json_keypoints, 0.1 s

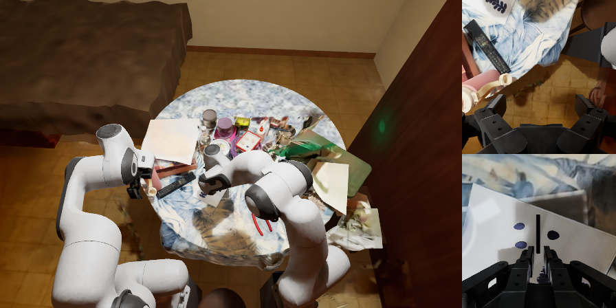R 494 70 29, 0 -1 -100, -99 14 0, 14. L 324 343 357, -4 0 -100, -100 -1 4, 85. Camera -126 4 1250, 56 -1 -83, -2 -100 0
{"right": {"points": [494.3, 71.5, 148.7, 510.5, 68.2, 28.7, 477.1, 72.8, 28.8]}, "left": {"points": [329.4, 343.0, 476.6, 272.0, 342.7, 358.9, 376.8, 343.8, 354.5]}}

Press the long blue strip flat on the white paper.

{"right": {"points": [495.2, 72.6, 141.9, 511.8, 69.7, 21.9, 478.3, 74.3, 21.9]}, "left": {"points": [329.5, 342.9, 476.6, 272.0, 342.8, 358.9, 376.9, 343.8, 354.5]}}
